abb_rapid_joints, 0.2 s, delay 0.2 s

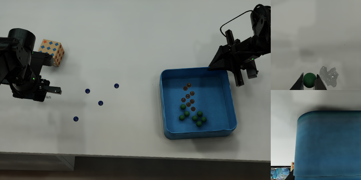R joints -1 137 118 -73 -41 84, 458 -193 56, -5 66 -75, -100 -7 1, 3. L joints -2 110 85 -64 0 8, 360 293 58, -1 0 -100, -18 -98 0, 15. Camera 26 0 872, 40 3 -91, 2 -100 -2
T_ROB_R: MoveAbsJ [-0.5,137.5,118.2,-73.5,-41.5,83.5], vmax, fine, tool0;
T_ROB_R: g_MoveTo 2.7;
T_ROB_L: MoveAbsJ [-2.3,110.0,85.0,-64.0,-0.3,8.0], vmax, fine, tool0;
T_ROB_L: g_MoveTo 15.0;

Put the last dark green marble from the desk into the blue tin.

T_ROB_R: g_MoveTo 0.2;
T_ROB_L: MoveAbsJ [-10.9,108.3,90.9,-72.0,0.8,-1.2], vmax, fine, tool0;
T_ROB_L: g_MoveTo 0.0;
